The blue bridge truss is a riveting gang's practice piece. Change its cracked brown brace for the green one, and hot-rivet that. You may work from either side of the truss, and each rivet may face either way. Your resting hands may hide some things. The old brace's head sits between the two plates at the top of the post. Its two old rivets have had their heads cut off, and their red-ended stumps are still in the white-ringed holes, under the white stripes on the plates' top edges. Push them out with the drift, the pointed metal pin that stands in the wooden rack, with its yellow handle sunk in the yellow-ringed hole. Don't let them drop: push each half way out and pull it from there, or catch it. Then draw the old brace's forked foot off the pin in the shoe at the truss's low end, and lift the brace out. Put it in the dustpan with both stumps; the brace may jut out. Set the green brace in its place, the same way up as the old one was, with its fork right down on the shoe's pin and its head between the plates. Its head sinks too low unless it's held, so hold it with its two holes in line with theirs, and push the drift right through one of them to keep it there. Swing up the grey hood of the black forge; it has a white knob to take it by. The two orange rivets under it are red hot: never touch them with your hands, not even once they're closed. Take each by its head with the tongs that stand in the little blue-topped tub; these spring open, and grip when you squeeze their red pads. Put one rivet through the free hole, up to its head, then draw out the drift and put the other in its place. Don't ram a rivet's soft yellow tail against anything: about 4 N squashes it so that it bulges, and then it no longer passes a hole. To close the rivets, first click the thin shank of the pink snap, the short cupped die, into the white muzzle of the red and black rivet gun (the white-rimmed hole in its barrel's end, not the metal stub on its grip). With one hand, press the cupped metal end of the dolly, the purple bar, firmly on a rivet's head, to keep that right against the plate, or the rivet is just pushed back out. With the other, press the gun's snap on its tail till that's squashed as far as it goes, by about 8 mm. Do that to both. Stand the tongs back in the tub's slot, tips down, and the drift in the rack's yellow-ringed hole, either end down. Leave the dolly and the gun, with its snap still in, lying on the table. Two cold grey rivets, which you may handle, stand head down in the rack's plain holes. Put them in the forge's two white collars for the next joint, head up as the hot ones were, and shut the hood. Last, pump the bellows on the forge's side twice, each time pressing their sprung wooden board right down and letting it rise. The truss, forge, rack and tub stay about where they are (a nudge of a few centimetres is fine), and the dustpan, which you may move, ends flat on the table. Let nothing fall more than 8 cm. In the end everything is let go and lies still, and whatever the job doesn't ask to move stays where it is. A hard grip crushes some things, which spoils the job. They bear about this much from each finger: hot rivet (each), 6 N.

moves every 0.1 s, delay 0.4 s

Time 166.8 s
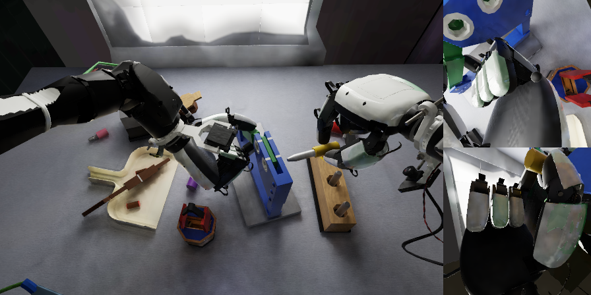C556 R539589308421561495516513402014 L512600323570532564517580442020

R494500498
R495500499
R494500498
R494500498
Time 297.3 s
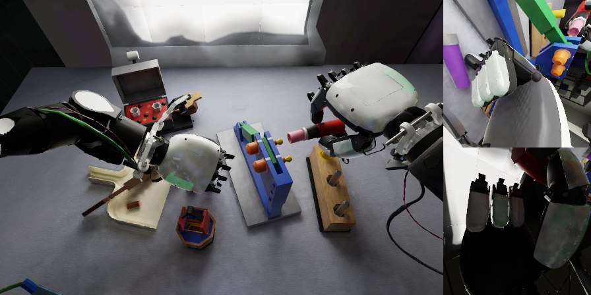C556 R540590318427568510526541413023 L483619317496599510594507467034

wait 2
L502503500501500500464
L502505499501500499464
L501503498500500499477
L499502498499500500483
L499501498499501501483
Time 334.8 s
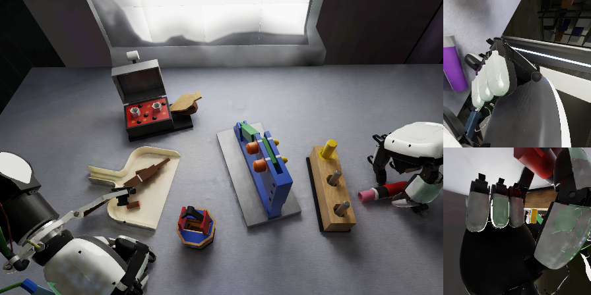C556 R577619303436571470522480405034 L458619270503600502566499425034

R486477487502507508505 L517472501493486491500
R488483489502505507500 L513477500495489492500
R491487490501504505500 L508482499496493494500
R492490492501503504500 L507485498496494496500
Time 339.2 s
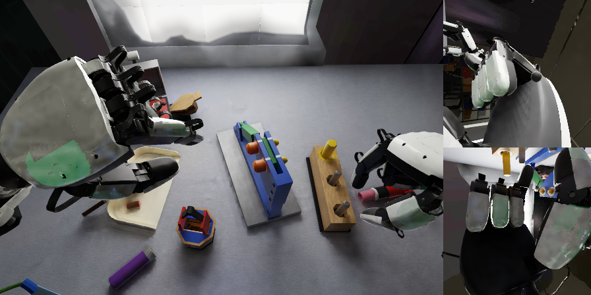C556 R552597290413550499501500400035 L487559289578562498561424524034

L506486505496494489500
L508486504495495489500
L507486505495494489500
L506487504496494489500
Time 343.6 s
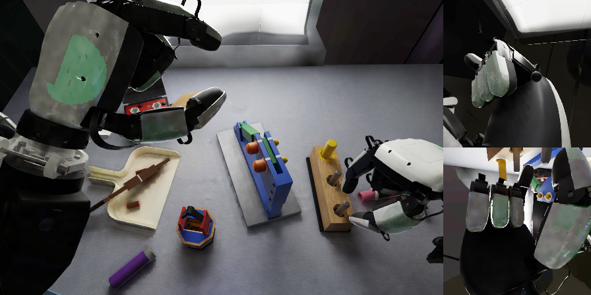C556 R549601290413549499501500400033 L496541301597512519498421561034

R498505500
R499505500
R499505501
R498506501
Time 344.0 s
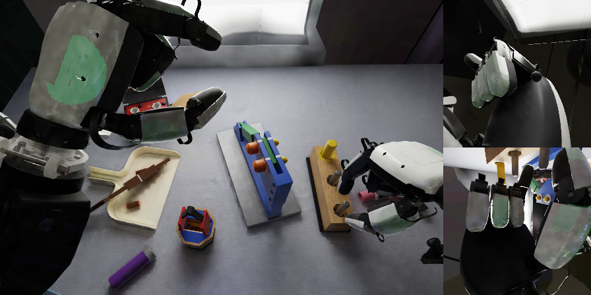C556 R548602290413549499501500400033 L496541301597512519498421561034

R498506501
R497506500
R498504500
R499503500
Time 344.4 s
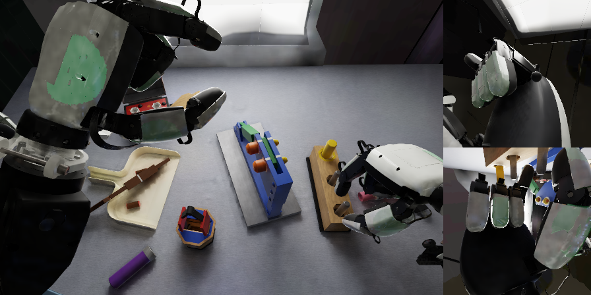C556 R547604290413549499501500400033 L496541301597512519498421561034

hold
hold
hold
hold
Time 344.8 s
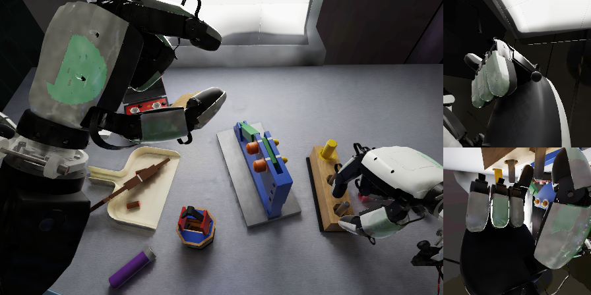C556 R546605289413549499501500400033 L496541301597512519498421561034

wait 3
R501500500500500500469
R501500500500500500469
R501500501500500500483
R500500501500500500493
R500500501500500500493
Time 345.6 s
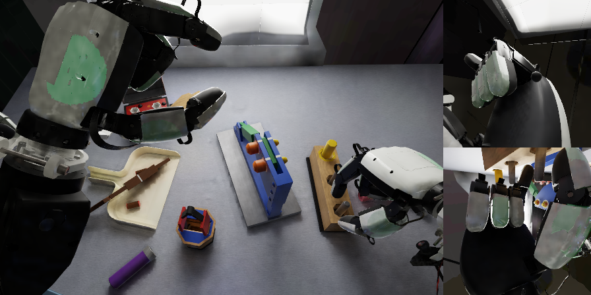C556 R547606290413549499501500400033 L496541301597512519498421561034

R500500500500500500493
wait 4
R500494500 L502501502
R500488501 L504501503500501500500
R501487501 L505501503
R501485501 L505502504500501501500
R501484500 L506502504
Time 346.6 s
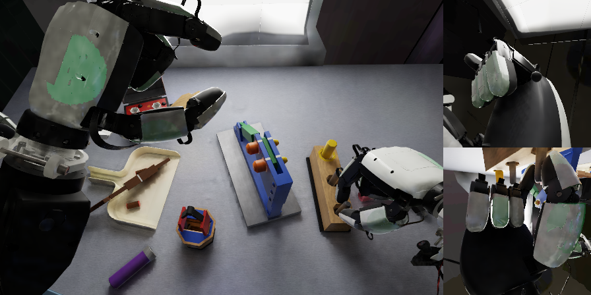C556 R547606290413550499501500400010 L497542301597512519498421561034

R501486501 L505501504
R501486501 L506501503501501501500
R500484501 L506501504
R500486501 L505501504
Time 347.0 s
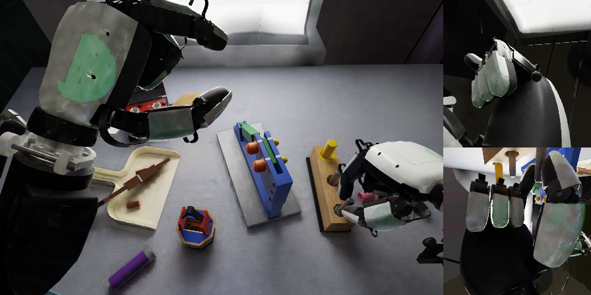C556 R547603290413550499501499400010 L498542301598512518499421561034

R499485501501501502494 L504501502
R498485501501501504494 L504501502500501500500
R498483501501500504494 L504501503
R499483501501500503494 L504501503500501501500
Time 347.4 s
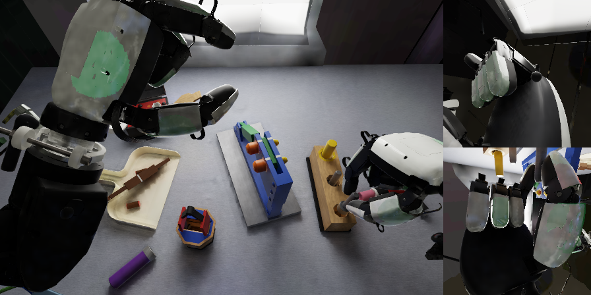C556 R547597290413550499501500400010 L500543303598513517500421561034

R497483502501500506494 L505501503
R495483503501500509494 L504501503
R496485503502500508494 L504501503
R498486503502501508494 L504501503501501501500
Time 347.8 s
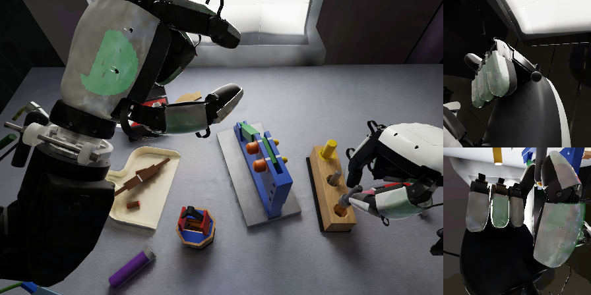C556 R547592291411546500500501400010 L501543303598513517500421561034

R497486504501501508494 L505501503
R497487504501501508494 L504500503
R496487504501500509494 L504501502
R496487503502500508494 L504501502500501501500
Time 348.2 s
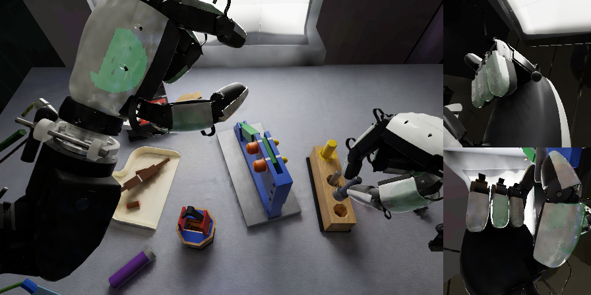C556 R544586291406534500500501400010 L503543304598514516501421561034

R495488503501500508494 L503501502
R494487503501500509494 L501500502
R493488504501500509494
R493489504501501508494
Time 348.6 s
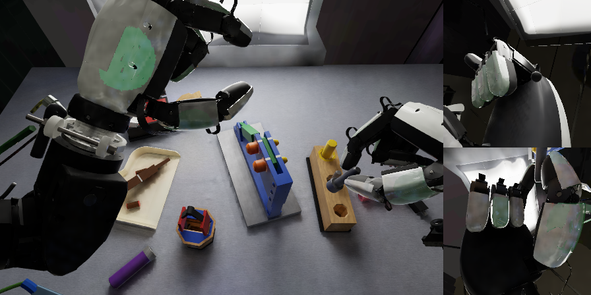C556 R541580292402522501499502400010 L504544305598515515502420561034

R493490503500500509494
R491488503500500511494
R492488504500500510494
R492489503500500509494
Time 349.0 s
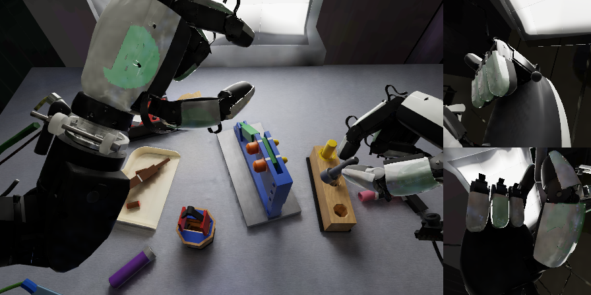C556 R539576293401511502499502400010 L505544305598515515503421561034

R492489503500500509494
R492488504500501510494
R491488505500501511494
R493490503500500509494
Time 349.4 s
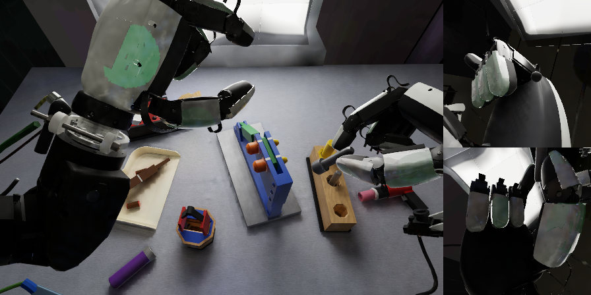C556 R536571295400496502497501400010 L505544305598515515503420560034

R493491503500500509494
R492489505500501510494
R491488505500501512494
R493491503500500509494
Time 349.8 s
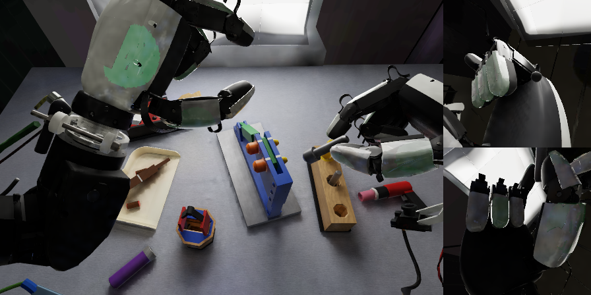C556 R533567296402483504496500400010 L505544305598515515503420560035

R493492504500500509494
R493489505499501511494
R492487506499501512494
R494492504500500508494
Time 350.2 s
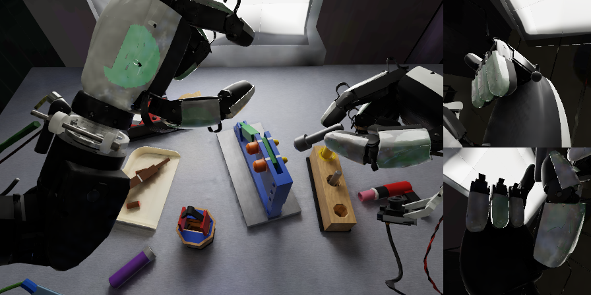C556 R531563298405469505495499400010 L505544305598515515503420560035

R494491504500500508494
R493489505499501511494
R492487506499501513494
R494493504499501508494
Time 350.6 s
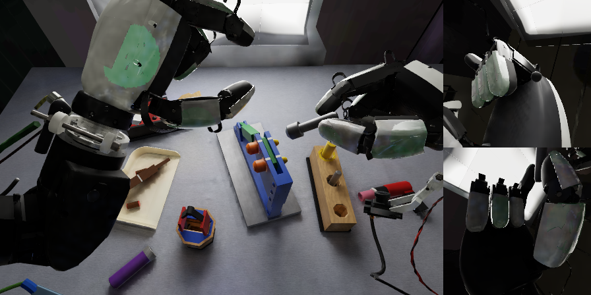C556 R529559299409458506495498400010 L505544305598515515503420560035

R495494504499501508494
R495491504499501509494
R495490505500500510494
R495491504499500509494
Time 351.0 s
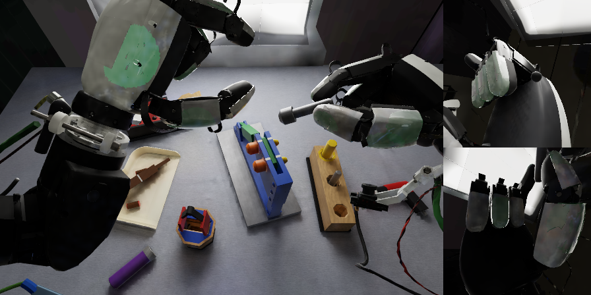C556 R527555301416446507494496400010 L505544305598515515503420560035

R496495503500501506494
R496495502500500506494
R497494503499500507494
R497494504499501506494
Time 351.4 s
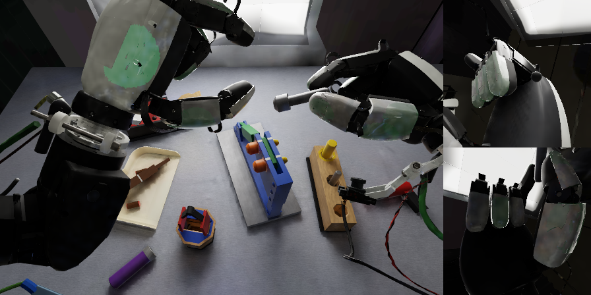C556 R526552303423437509494493400010 L505544305598515515503420560035

R497494503499501506494
R497494502500500506494
R497495502500500506494
R497496502500500505494
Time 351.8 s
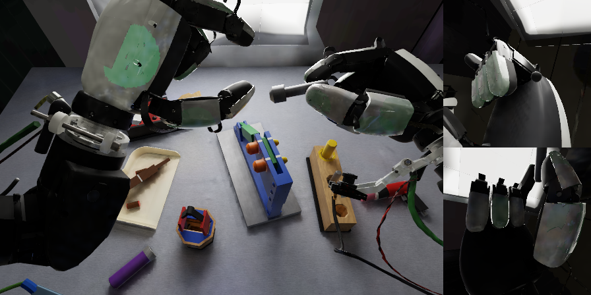C556 R525551305428431510493492401010 L505544305598515515503420560035

R497496502499500505494
R498495503499500505494
R498495503499501505494
R498495503500501505494
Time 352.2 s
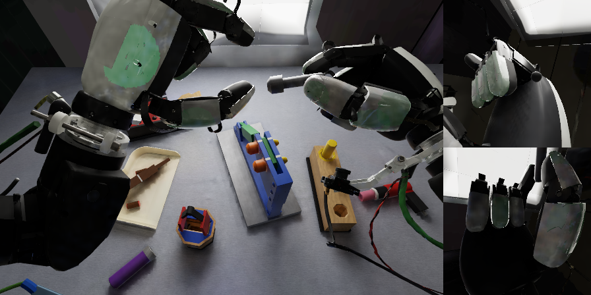C556 R524549306434426511493491401010 L505544305598515515503420560035

R497495502500500506494
R497495502499500506494
R497495502499500505494
R498495502499500505494
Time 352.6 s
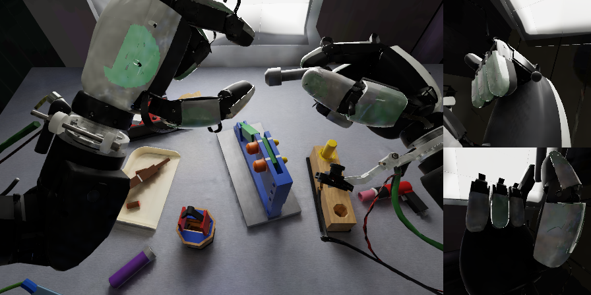C556 R523548307438422513493489401010 L505544305598515515503420560035

R499497501500500503494
R499498501
hold
hold
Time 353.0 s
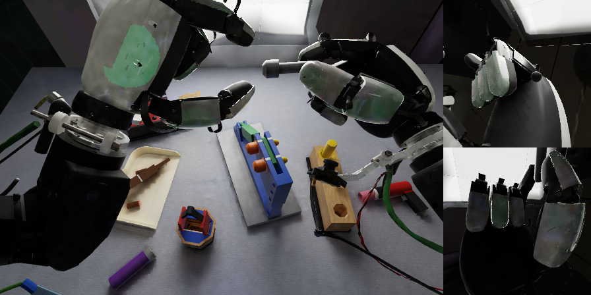C556 R523546308444419514494487401010 L505544305598515515503420560035

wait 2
L506502502502499498500
L511505504503498497500
L514507503503498497500
L514507502502499497500
L510506500
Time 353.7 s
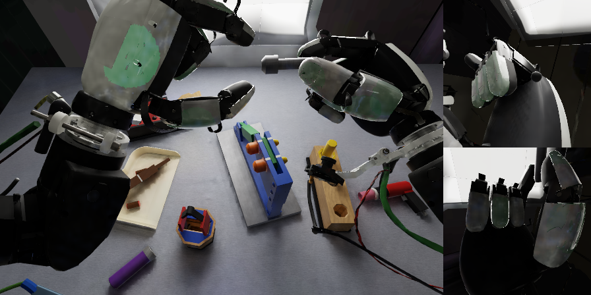C556 R523545308445418514494487401010 L505544306598515515503420560035

L508505501
L507504502
L507503503
L507503503
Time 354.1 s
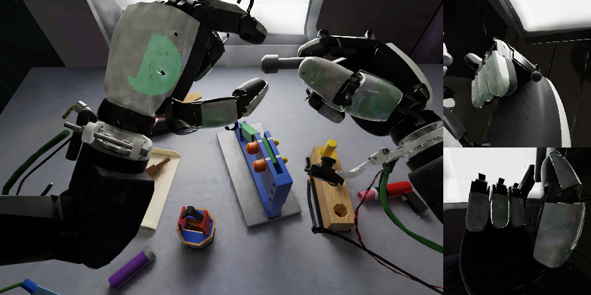C556 R523545308445418514494487401010 L509545307598511518499417556035

L507502503
L504502502
L502501501
hold
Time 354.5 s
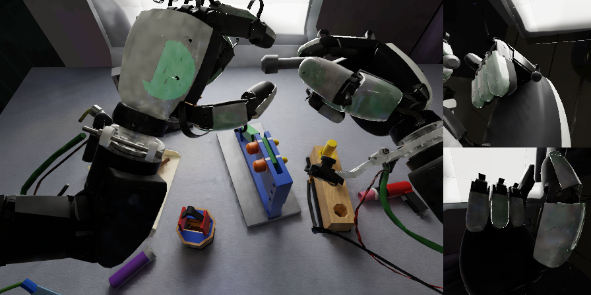C556 R522545308445418514494487401010 L511546307598511518499417556035

hold
hold
L499500500501500499464
L499500500501500499464
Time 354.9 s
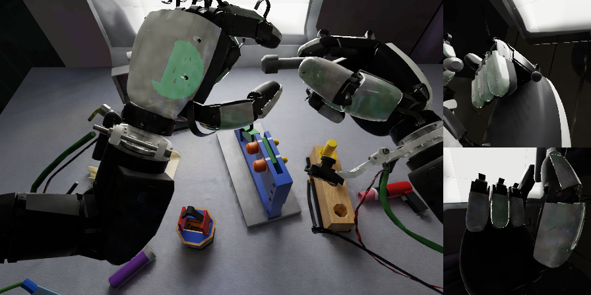C556 R522545308445418514494487401010 L513547308598511518499417556035

L499501500501500499477
L499500500501500500485
L499500500501500500485
L499500500500500500485
hold
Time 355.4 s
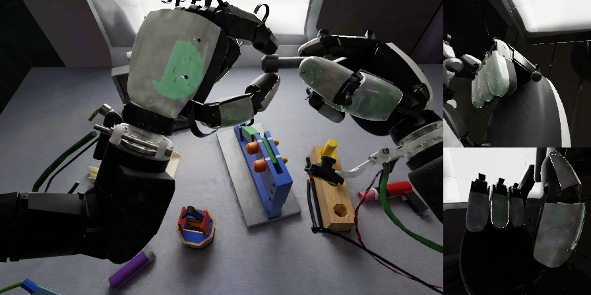C556 R523545308445418514494487401010 L513547308598510518498417556019

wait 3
R500501500500500500523
R500500500500500500523
R500500500500500500516
R500500500500500500511
R500501500500500500508
R500500500500500500506
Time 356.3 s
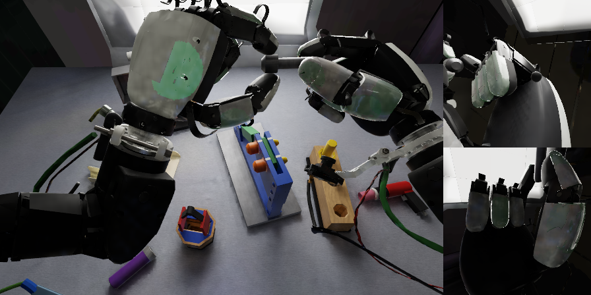C556 R522545308445418514494487401013 L513547308598510518498417556019

R500500500500500500505
R500500500500501500505
R500500500500500500505
R500500500500500500505
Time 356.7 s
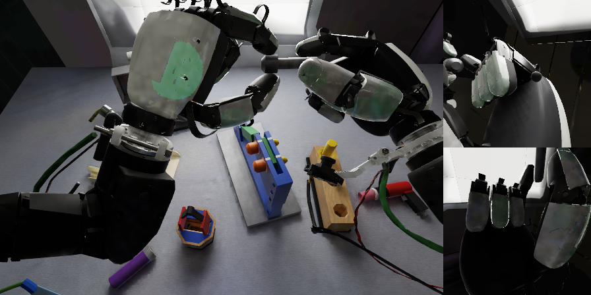C556 R522545308445417514494487401021 L513547308598510518498417556019

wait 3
R505503499500500500507 L498499501
R511506498500500499507 L495499502501500501490
R514508499500501498506 L493499504
R516508500501501497505 L491498505
R516508500501501497505 L491499505501500502490
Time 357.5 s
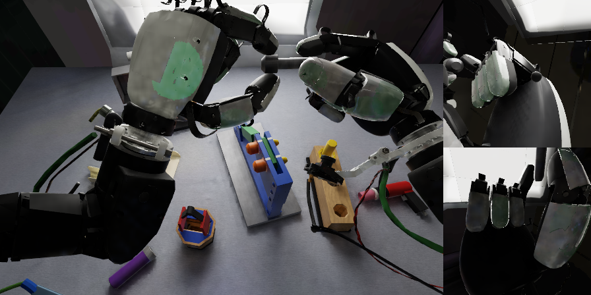C556 R523545308446417514494487401023 L513547308598510518498417556019

R514507500500501497505 L492499504
R509506500500501496505 L492502508501500504490
R505505500501501495505 L491504511502501505490
R504504500501501494505 L490506514502501506490
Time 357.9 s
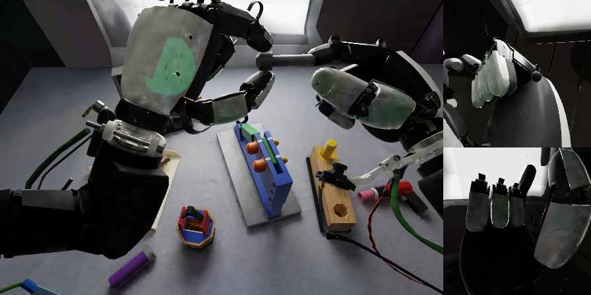C556 R527548307445418514494487401024 L511546309598510517499417555019

R503505500500501494500 L489506516502500506490
R503504500500501494500 L489506516503500506490
R503505499499500494500 L490505515503500506490
R502503499499500496500 L492503512502500505490
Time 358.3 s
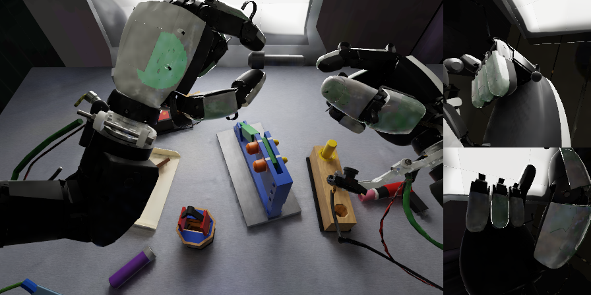C556 R530550307441421514492488401025 L509547311598514515504416554019

R503504499500501495500 L491504512501500505490
R503505499500501494500 L491504512502500506490
R503506499499501493500 L489505514502500507490
R504506499499501493500 L489505514502500507490
